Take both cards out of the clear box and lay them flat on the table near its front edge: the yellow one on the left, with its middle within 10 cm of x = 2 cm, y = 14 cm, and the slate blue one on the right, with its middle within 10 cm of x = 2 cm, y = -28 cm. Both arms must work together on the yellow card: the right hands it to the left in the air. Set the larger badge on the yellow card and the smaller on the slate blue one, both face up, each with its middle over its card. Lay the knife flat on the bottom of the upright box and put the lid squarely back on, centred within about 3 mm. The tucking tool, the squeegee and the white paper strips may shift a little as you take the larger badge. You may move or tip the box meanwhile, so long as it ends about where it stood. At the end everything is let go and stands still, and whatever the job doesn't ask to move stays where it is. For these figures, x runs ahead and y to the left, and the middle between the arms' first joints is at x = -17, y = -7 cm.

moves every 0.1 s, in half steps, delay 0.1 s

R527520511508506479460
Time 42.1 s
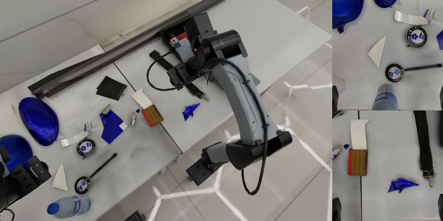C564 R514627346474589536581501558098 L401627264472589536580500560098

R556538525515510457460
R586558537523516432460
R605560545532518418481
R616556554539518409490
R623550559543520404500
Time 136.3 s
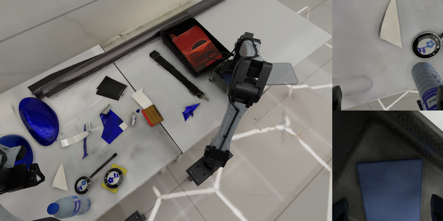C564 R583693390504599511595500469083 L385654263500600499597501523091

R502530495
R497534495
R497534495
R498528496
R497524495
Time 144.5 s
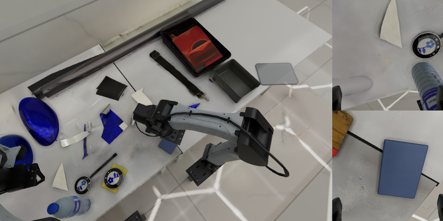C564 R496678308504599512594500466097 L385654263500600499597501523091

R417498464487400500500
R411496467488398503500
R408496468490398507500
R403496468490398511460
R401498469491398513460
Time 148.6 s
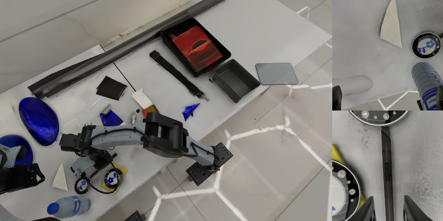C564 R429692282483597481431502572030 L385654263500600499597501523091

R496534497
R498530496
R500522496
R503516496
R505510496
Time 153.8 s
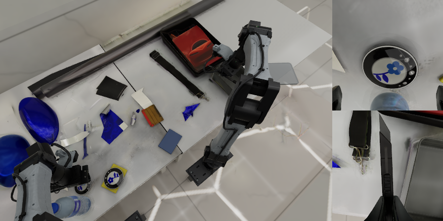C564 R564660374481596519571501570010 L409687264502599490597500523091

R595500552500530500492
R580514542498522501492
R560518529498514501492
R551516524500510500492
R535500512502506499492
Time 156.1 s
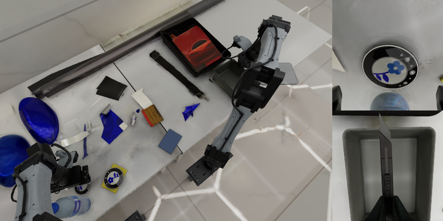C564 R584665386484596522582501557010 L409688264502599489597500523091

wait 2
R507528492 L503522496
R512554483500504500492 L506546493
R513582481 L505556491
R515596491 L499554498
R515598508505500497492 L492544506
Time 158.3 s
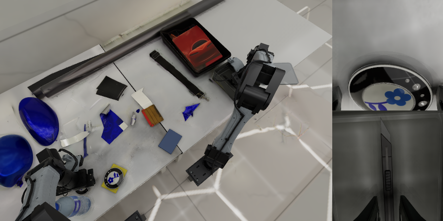C564 R587696383485596523584500554023 L410699263502599490597500523091

R498510496
hold
hold
hold
hold
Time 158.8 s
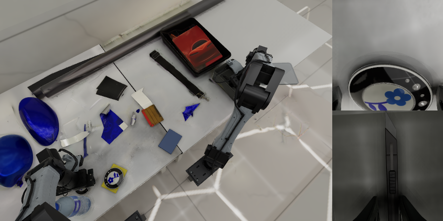C564 R586698383485596522583501555023 L410699263502599490597500523091

hold
R501466497 L500502500498500501471
R504432494 L500502500498500501471
R507378492 L500502500500500500483
R509332491 L502502499500500500490
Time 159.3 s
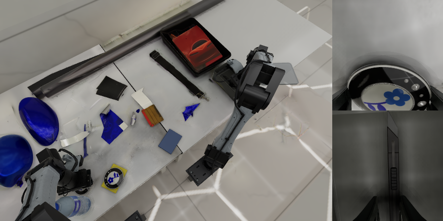C564 R587695382484596521583502555023 L409699263502599490597501523072

R516304482506498495500 L500478504500500500490
R519296469512494492500 L500456509500500500490
R547338458526482481531 L502408528500504500490
R573382452541472470531 L503364545500504500490
R593434458554464459517 L559372559500524500490
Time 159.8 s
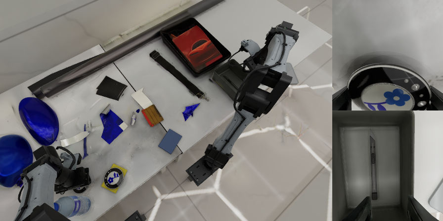C564 R595665382490595531581490557045 L408693265501599490597501523072

R607458478565458450500 L617400555496540497490
R614464503576452442500 L668444542491554495490
R619458521583450437500 L676460541494556496490
R621446527587448432500 L667466549499554498490
R622436529590448429500 L660466557504554500490
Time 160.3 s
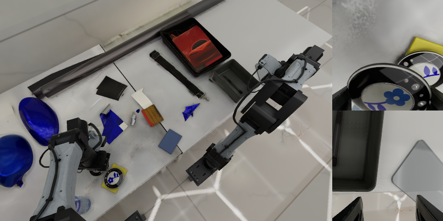C564 R616667371500581559564455562054 L433681279497599487599501487072

R618430526591446426500 L660470562504554498490
R615440523589446427500 L661480561501554497490
R607474520585448431500 L661486559499554498490
R598494516579448434500 L662484558499556498490
R567530519565458445500 L659482555499556498490
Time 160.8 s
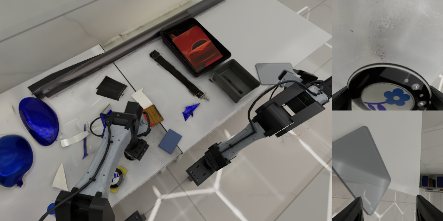C564 R642666371504542591528412539054 L467679293492599492585502447072

R540552523550466452500 L655480553499556498490
R515550528535476461500 L624496539497548499490
R500548529524484471500 L594512526496540500490
R497534526517490479500 L547528506494524501490
R494526525512494483500 L521536501496514502490
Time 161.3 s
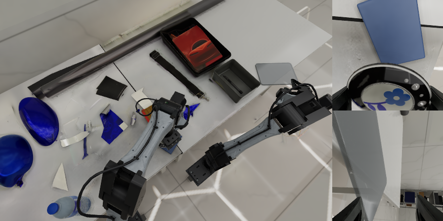C564 R650685372497520598507402521054 L496681304491599495562502422072

R492510521508494489500 L506518499498506501490
R494496516506496495500 L505506502
R494488512505498497500 L504498503
R496486511 L504494503
R494490510 L503494501
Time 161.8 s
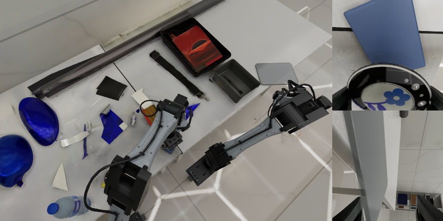C564 R650688374496517598501402517054 L497686304490599493560501420072

R494494510 L503494501
R493494508 L503494501
R494496507 L503494501
R497498504 L503494501
L501494502
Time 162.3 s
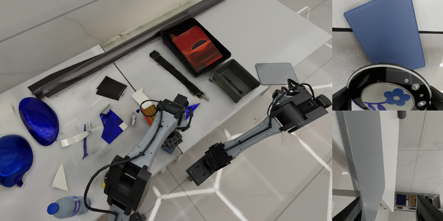C564 R649687375496516599501401516054 L497686304490599493560501420072

L501494502
L503494501
L501494502
L501494502
hold
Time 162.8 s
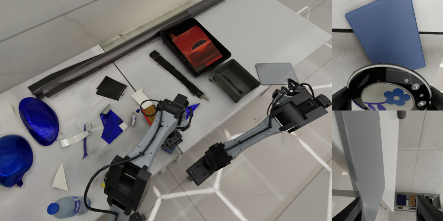C564 R649687375496516599502401516054 L497685304490599494560501420072

hold
hold
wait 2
R506528499491504500500 L513516505
R510556498484508499500 L527534514500502500490
R511566508484508499500 L533550518
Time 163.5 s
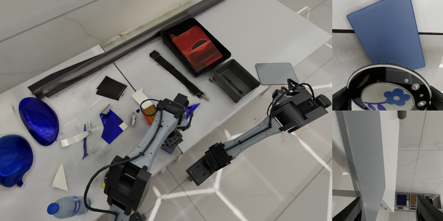C564 R649688375496517598502401517054 L498685305490599494559501419072

R510570517488506499500 L533566518
R510552531492504497500 L521566512
R509530538496504495500 L512556512
R512508534497504495500 L507544510
R514498529499504494500 L503544505
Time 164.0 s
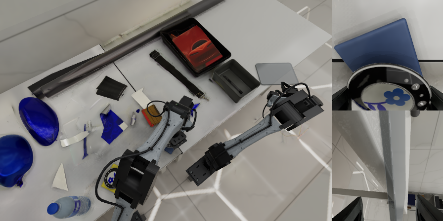C564 R648699379496523597504403523054 L502693307490599494557501418072

R517498516500506496500 L501538502
R516502510499506498500 L500532500
R513506505 L499528498
R513504505 L498528496
R512504506 L497526495496498502528
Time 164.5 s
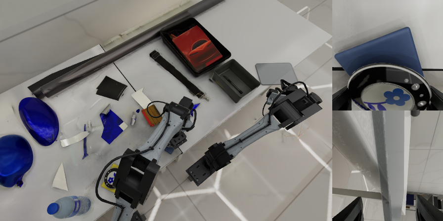C564 R649698381497523597502403523054 L503695308491599496557502418072

R513502505 L498524496496498502528
R509502505 L499514498498498501520
R505500502 L500506500
hold
hold
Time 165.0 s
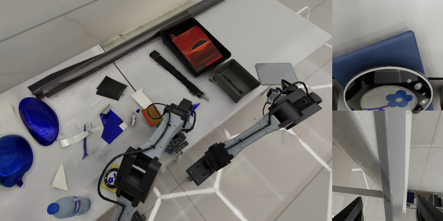C564 R650699381499523597502403523054 L502699307490599494558501419098

hold
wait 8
R500500500500500500460 L500478500
R500500500500500500460 L500458500
R500500500500500500464 L491426491502498499500
R500500500500500500486 L483398484503496496500
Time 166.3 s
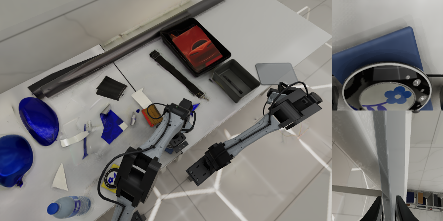C564 R650698382499523597502403523012 L502697307489599493558501419098

R500500500500500500492 L441384468512476492500
R498502501500500500493 L405372459518458487500
R497478499500500500493 L371380452525440484500
R497454499 L364392465532430483500
R494404496 L370410468534428484500
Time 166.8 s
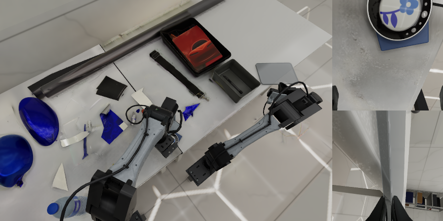C564 R650698382499523597502403523008 L486679298494600497574503432098

R489354492 L378418471533430485500
R482308491 L378420471533430486500
R479286488503502496493 L373418469534430488500
R444314480502518499493 L371418466535432490500
R412352473502532504493 L369418462536432492500
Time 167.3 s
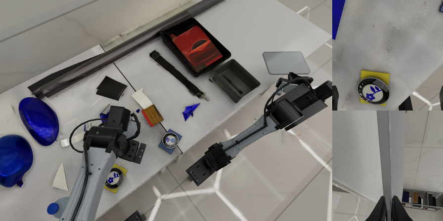C564 R649672381501522597500403522008 L458663289498599515597506475098

R375412469502548508493 L370420460532434494500
R369438471508562503493 L371422457531436494500
R377450470513572498493 L384430460527444496500
R395448465516578492493 L395430465528450498500
R416438462519580489493 L426438480525466501500
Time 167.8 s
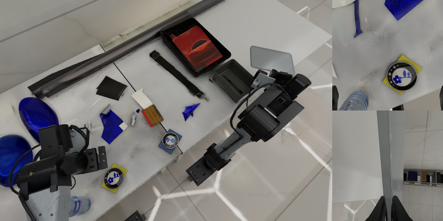C564 R618663376523529593514404526008 L430650279490595529598504522098

R429436456521580488493 L447444490523476502500
R438440454519580489493 L475460499519488502500
R443448450518578491493 L489468505514496502500
R445460444519578493493 L494472507512498503500
R444474438518578496493 L495472509512500503500
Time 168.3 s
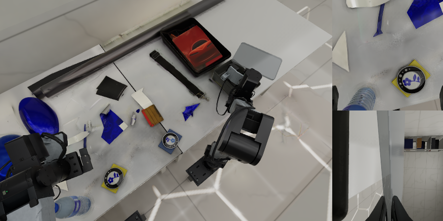C564 R593659375554524581517403518008 L422645276486593534594502535098

R446504437514572498493 L494474507511500504500
R449522440514568498493 L494474507511498504500
R466552447513556498493 L494476507511500504500
R477572456513544498493 L496484506508500503500
R490562465516532497493 L495490504
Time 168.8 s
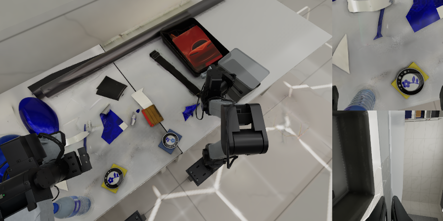C564 R576664372573523565518403513008 L422643276485592536594501535098

R495542476521524497493 L498496505
R498514487526518499493 L498498505
R501500493527514501493 L498500505
R504496494524512500493
R505500496520510500493
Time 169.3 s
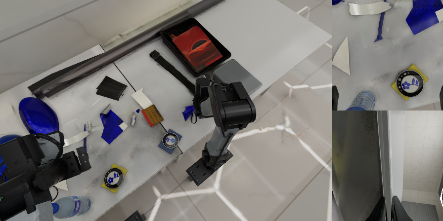C564 R573680369580521557518402512008 L421642277484591538593501536098

R506498493515508499493
R505496491510506502493
R505496491505504502493
R504496489
R504496489
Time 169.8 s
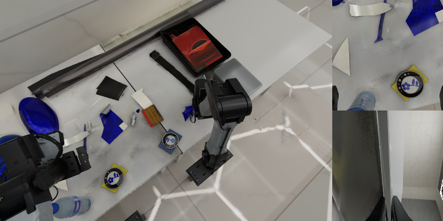C564 R573680370581518556517402506008 L421642277484591539593501536098

R504496489
R505496491
R505496491
R503496492
R502496495
hold
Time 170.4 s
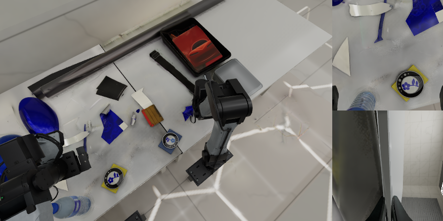C564 R573680368581518555518402504008 L421642277484591539593501536098

hold
hold
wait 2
R499496503
R497496508
R494496512
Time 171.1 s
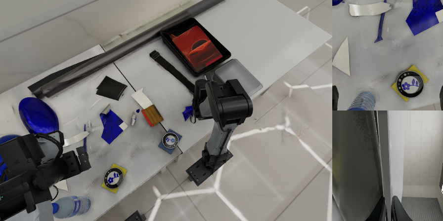C564 R573680368582518555519402504008 L421642277484591538593501536098

R491496518
R485496525499500498493
R482498528
R482500528500500496493
R486504522
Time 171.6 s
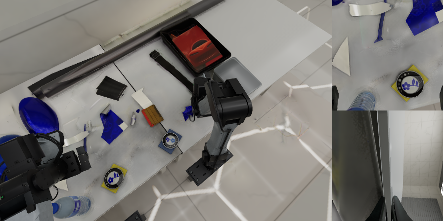C564 R571679371581518555518402505008 L421642277484591538593501536098

R489506519496502497493
R492500515498502496493
R493502514
R493502512
R494502512
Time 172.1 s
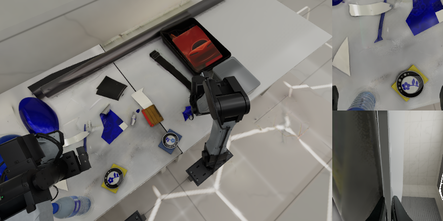C564 R571680372582518554517402506008 L421642277484591538593501536098

R494500512
R494500512
R494500510
R494498507
R496496506
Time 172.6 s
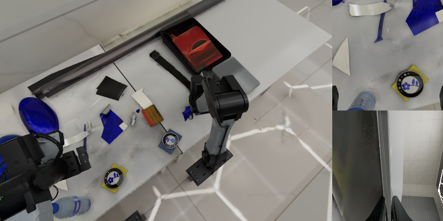C564 R570681373583517554516402507008 L421642277484591538593501536098

R497496504
hold
hold
hold
hold
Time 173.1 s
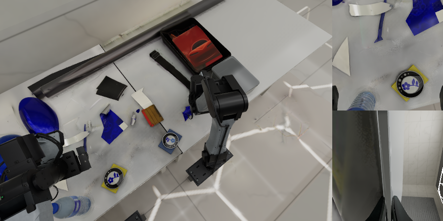C564 R570680374582517554516401506008 L421642277484591538593501536098

R500500500498498501524
R500502500498498501524
R500502500498498501519
hold
hold
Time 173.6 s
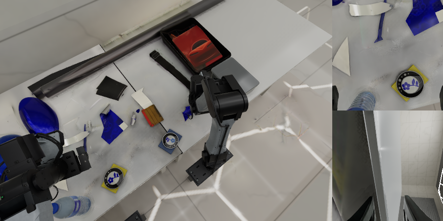C564 R570680374582517554516402506031 L421642277484591538593501536098

hold
R495504494
R489506490
R481508483
R475508474
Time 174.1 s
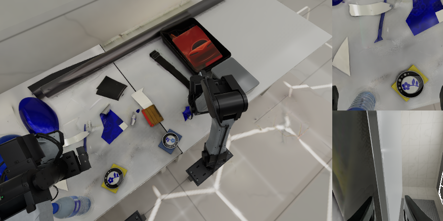C564 R568681374581517556516402507031 L421642277484591538593501536098

R485508472
R494506474501508497500
R508504481502508499470
R513504485502508499470
R521504492502506499487
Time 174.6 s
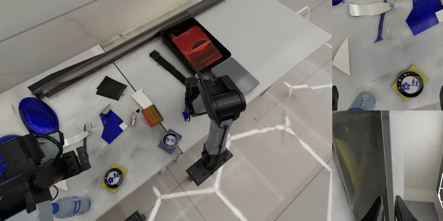C564 R564682373580518557516402508007 L421642277484591538593501536098

R530504499502506499500
R532504503
R529510504
R524510509
R527508514
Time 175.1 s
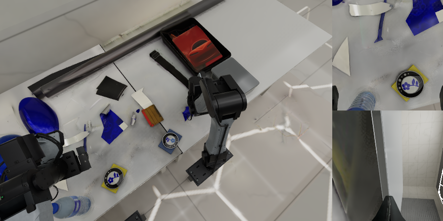C564 R568681373582517555516401506000 L421642277484591538593501536098

R521506512
R513504509
R504506505
R505506502
R505506502
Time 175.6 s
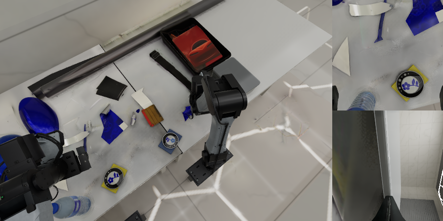C564 R570681375581517556516401507000 L421642277484591538593501536098

R504506500
R504506500
R504504500
R504502500
hold
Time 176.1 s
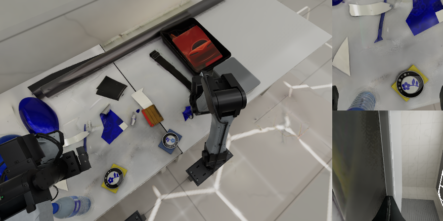C564 R571682375581517555516402507000 L421642277484591538593501536098

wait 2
R489498490
R476498482
R463492473
R454486464
R471456463498504501500
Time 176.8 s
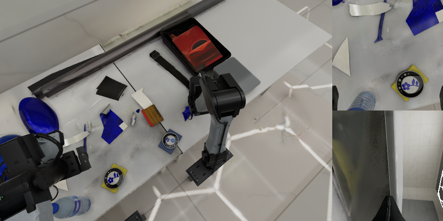C564 R567682374581517556516402508000 L421642277484591538593501536098

R493434466494506501500
R506434471489508501540
R505448478484506499540
R503476483481504498540
R503494483483502497540
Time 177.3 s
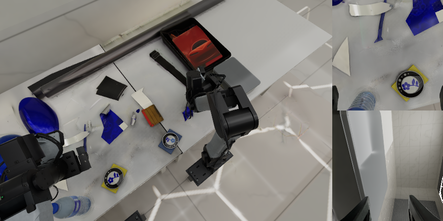C564 R565670372581519556517402508043 L421642277484591538593501536098

R503500483488502499533
R501496488496502500514
R500490491
R499488494
R500486496
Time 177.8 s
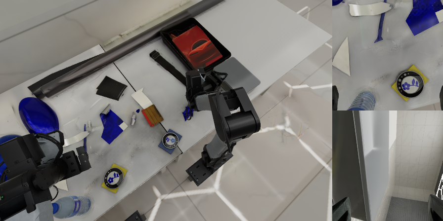C564 R565671370581522554516403516078 L421642277484591538593501536098

R498486496
R499492498
R501496497
hold
hold
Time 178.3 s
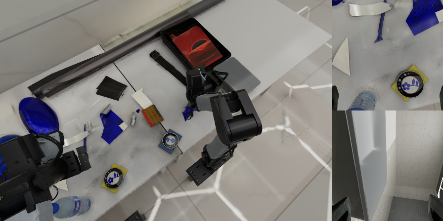C564 R565670370581522554517402514078 L421642277484591538593501536098

hold
hold
hold
hold
hold
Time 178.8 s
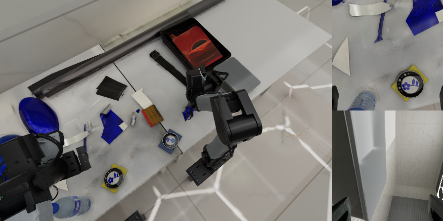C564 R565669370582522554517402514078 L421642277484591538593501536098

hold
hold
hold
hold
hold
